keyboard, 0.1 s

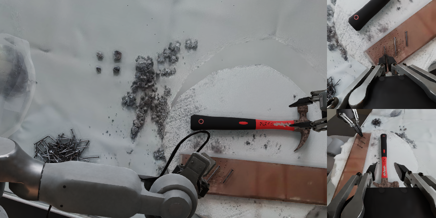R 320 1082 296, -70 71 2, 4 0 100, 49. L 83 1164 161, 20 94 27, 80 0 -60, 4. Camera 1288, 0 96 28, 100 0 0

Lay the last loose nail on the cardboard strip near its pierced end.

L> z20
